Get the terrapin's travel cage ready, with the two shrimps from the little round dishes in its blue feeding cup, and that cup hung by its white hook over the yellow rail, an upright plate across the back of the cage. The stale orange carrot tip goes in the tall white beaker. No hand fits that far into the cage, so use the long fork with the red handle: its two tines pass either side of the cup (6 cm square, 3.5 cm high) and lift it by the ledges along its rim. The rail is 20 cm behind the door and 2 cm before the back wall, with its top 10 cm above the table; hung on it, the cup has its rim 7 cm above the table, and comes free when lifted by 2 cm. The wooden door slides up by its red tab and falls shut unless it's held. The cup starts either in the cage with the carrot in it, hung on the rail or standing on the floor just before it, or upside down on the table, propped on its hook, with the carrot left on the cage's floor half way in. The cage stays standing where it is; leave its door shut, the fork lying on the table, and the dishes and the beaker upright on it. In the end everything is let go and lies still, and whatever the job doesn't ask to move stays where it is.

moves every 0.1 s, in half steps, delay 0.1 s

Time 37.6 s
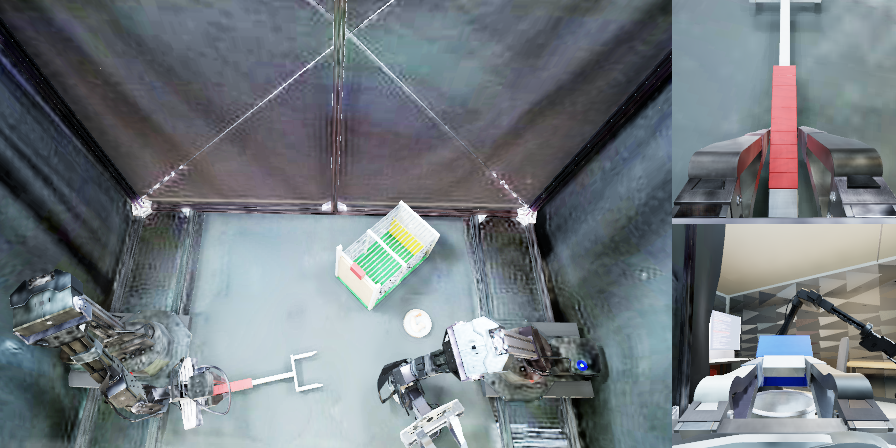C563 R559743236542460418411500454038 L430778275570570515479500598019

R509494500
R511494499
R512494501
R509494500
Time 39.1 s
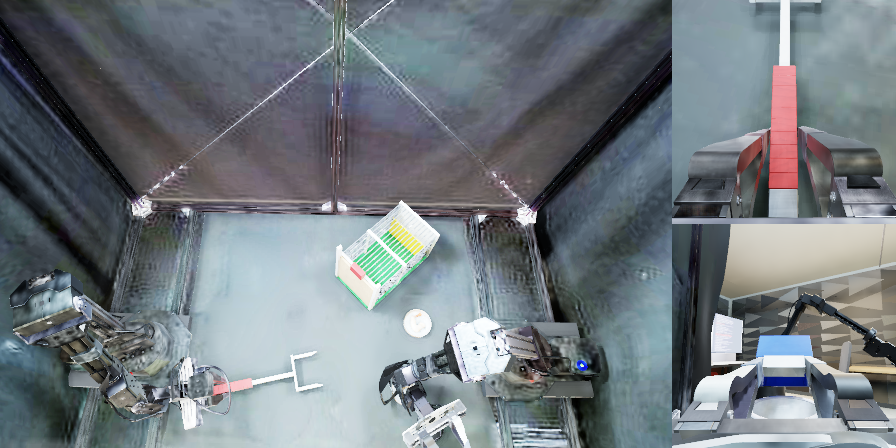C563 R560741236543459420412499453038 L430778275570570515479500598019

R474426529516494532490
R454450550526494556490
R437478565531492572490
R429498572535492579490
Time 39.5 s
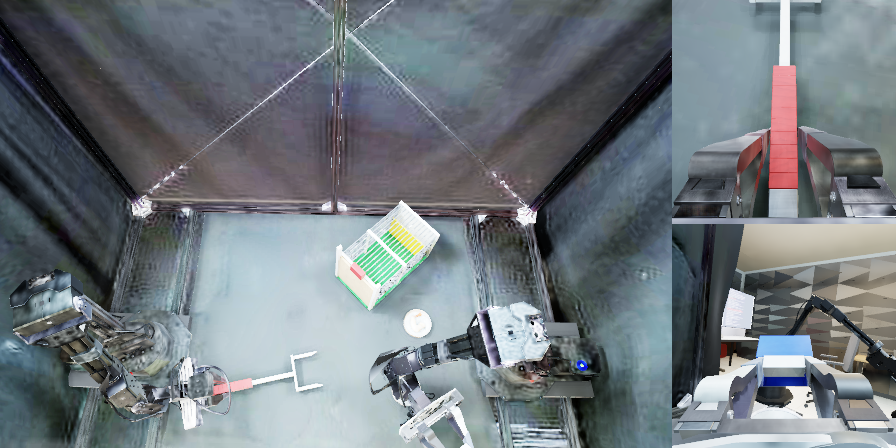C563 R556731241554478419416485448038 L430778275570570515479500598019

R427504573537492582490
R427506573538490584490
R426504571538488584490
R424502572538488584490
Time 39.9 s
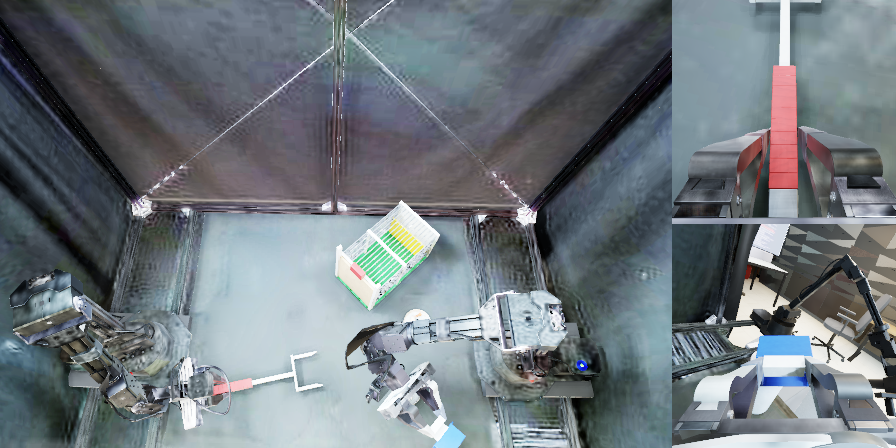C563 R546732253560523424434461436038 L430778275570570515479500598019

R423502574538486584490
R423500574539486583490
R420498573542486584490
R420496573542484584490
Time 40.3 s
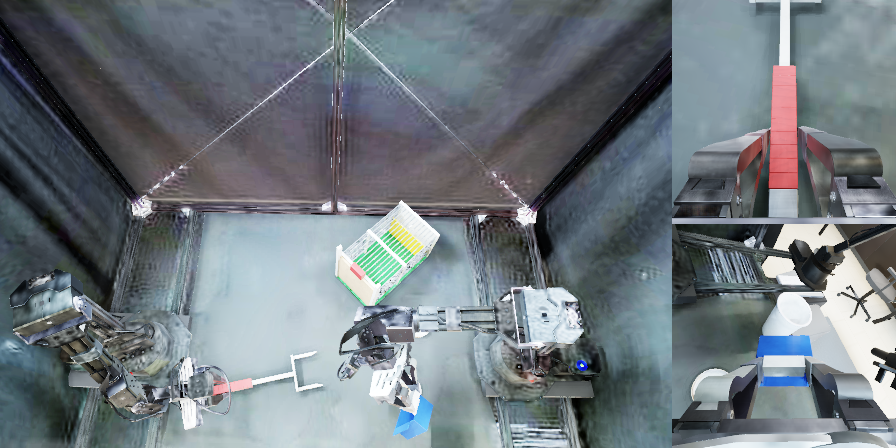C563 R535734266546566440464453420038 L430778275570570515479500598019

R420494573541482582490
R419492574543482581490
R418490573544482583490
R419490570544480583490
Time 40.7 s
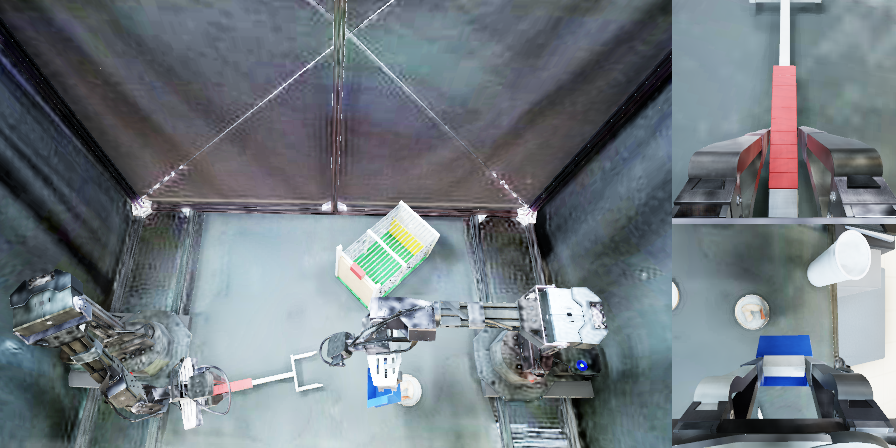C563 R524734279514593465495465406038 L430778275570570515479500598019

R424496567545480580490
R429524560540482572490
R434552556536484567490
R453596535522490545490
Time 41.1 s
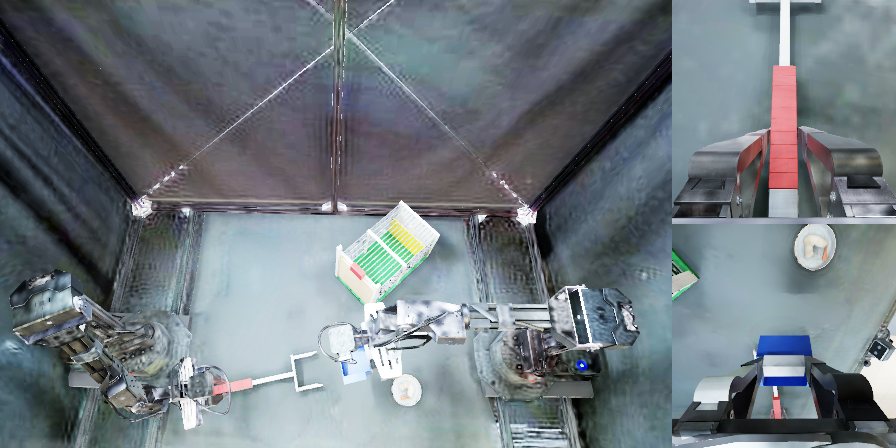C563 R513737290474596489518493402038 L430778275570570515479499598019

R470624517512496523490
R482638504503500510490
R485642501
R485606501
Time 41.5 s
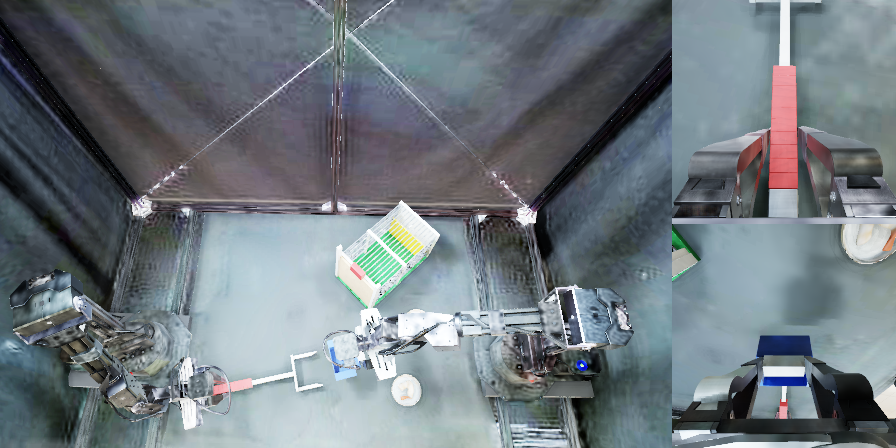C563 R510759293462593494522503403039 L430778275570570515479499598019

R487574500
R485540501
R487524500
R487516500
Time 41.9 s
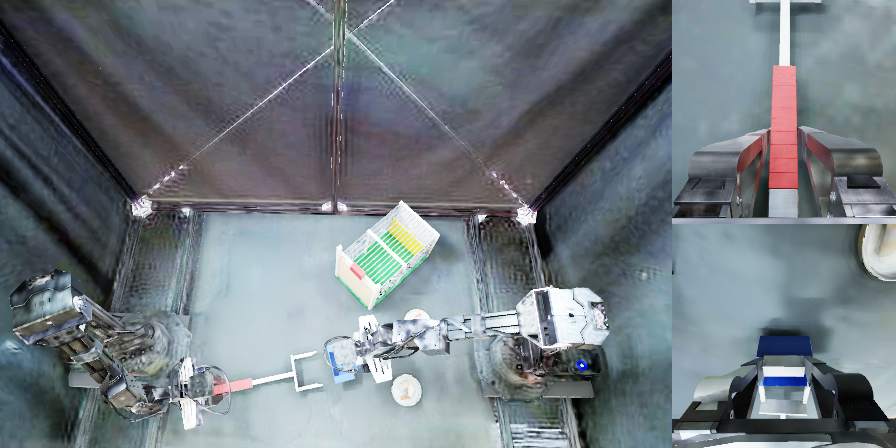C563 R510771293462592494522503403039 L430778275570570515479499598019

R487512502
R487508502
R489506501
R487504502
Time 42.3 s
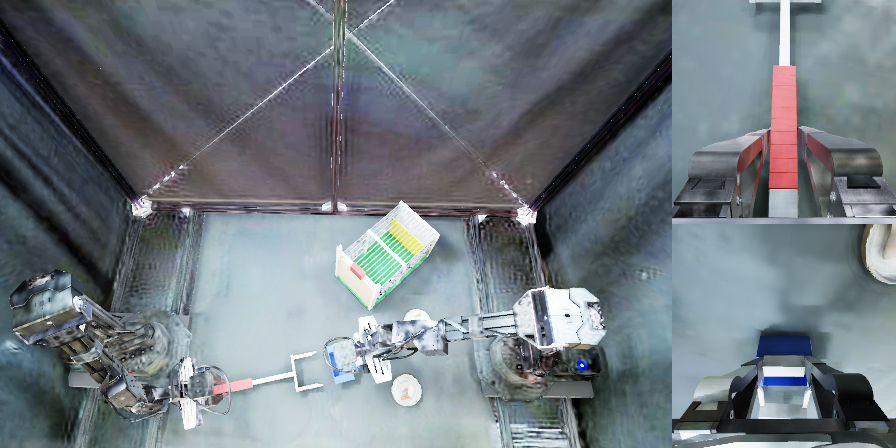C563 R510773293462592494522503403039 L430778275570570515479499598019

R487502502
R487500502
R487500502
R489500501
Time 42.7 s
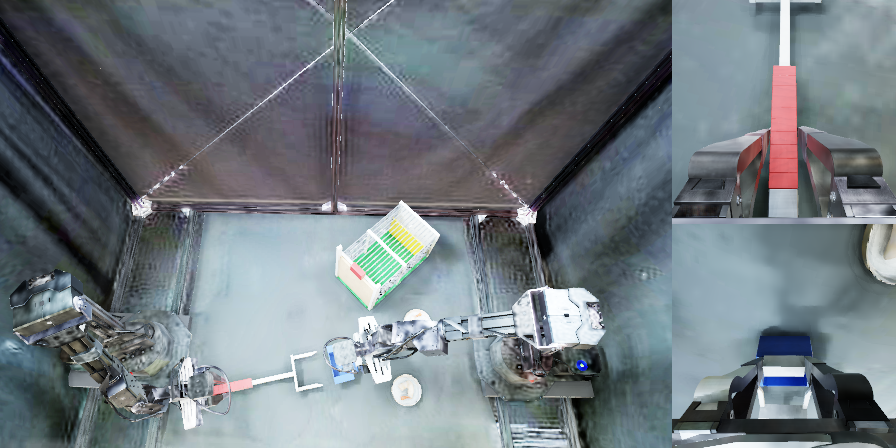C563 R510773293462592494522503403039 L430778275570570515479499598019

R491500500
R492500502
R494498501
R496498500
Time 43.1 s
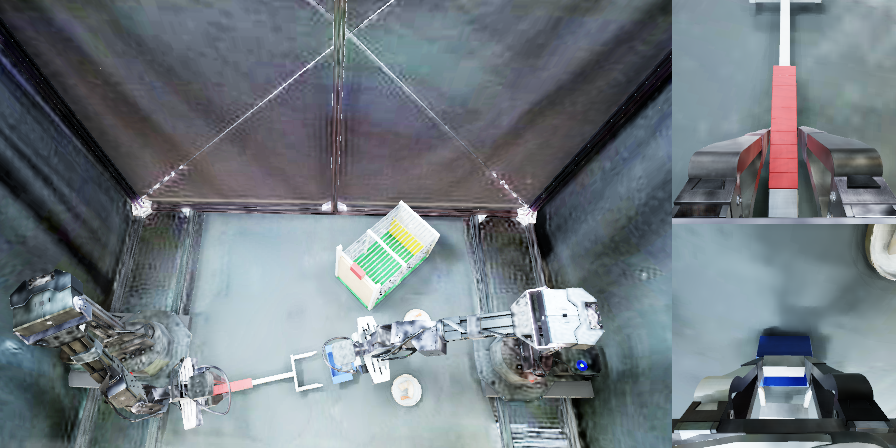C563 R509774293461592494522503402039 L430778275570570515479499598019

hold
hold
hold
R498498501500500500523
R500498500500500500523
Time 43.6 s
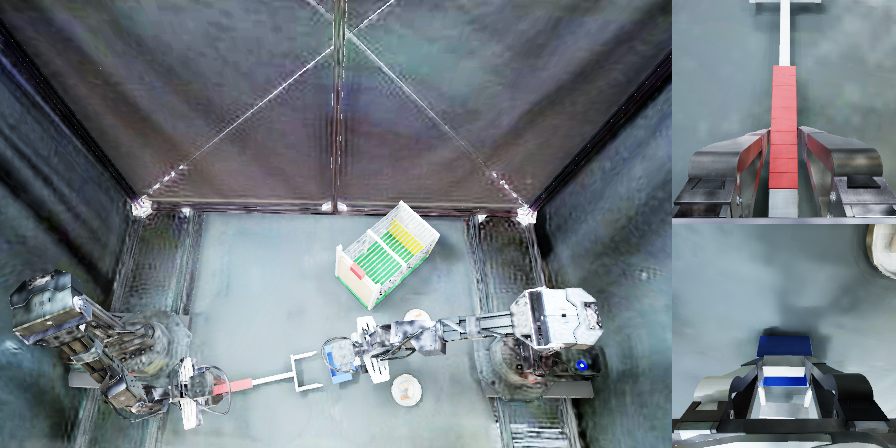C563 R509774293461592494522503402041 L430778275570570515479499598019

R498498501500500500516
hold
hold
hold
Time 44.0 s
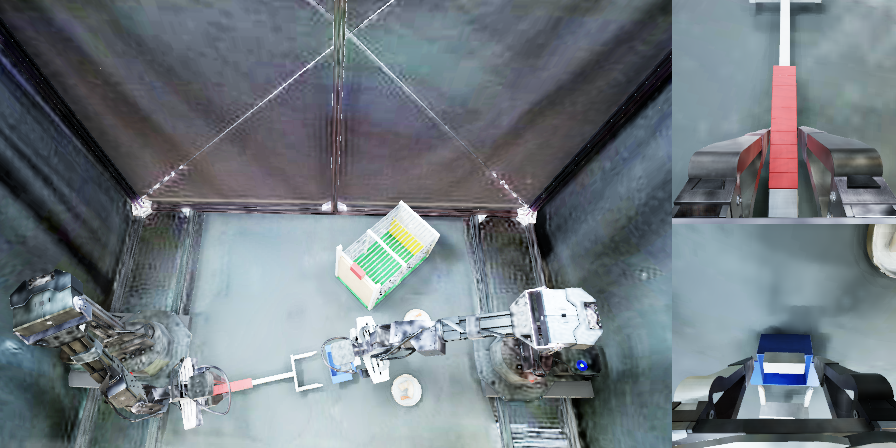C563 R508773293461592494522503403060 L430778275570570515479499598019

hold
R500486500
R500472500
R515444490500502496494
R529422479503504492494
R563446451504504480488
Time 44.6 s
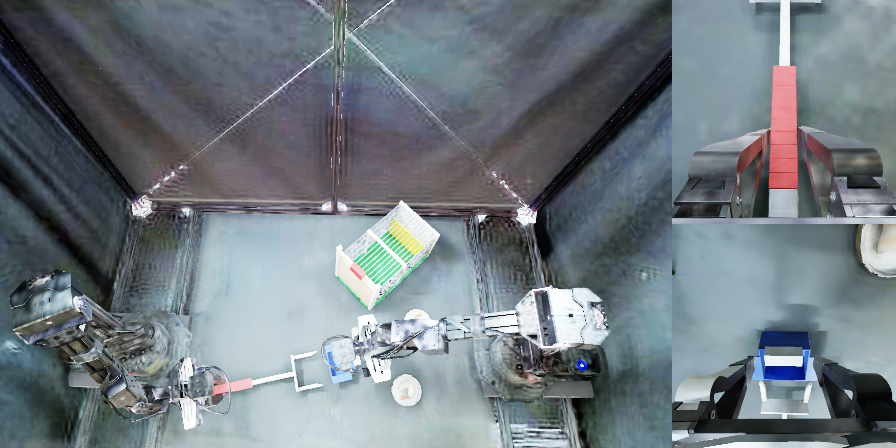C563 R510768293464593495520502402057 L430778275570570515479499598019

R588484427504502469488
R606514418505502462488
R618528419507502456488
R612534428507502461488
